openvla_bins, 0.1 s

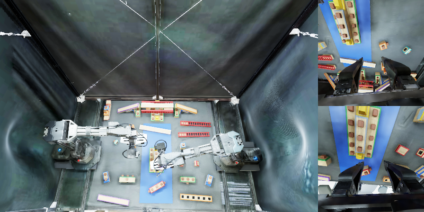R 29 367 1092, 1 44 90, 98 -17 7, 53. L -128 220 1111, 11 44 89, -99 6 10, 52. Camera 1233, 1 -45 -89

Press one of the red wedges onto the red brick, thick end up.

139 126 129 129 117 110 204 138 144 121 129 136 148 201
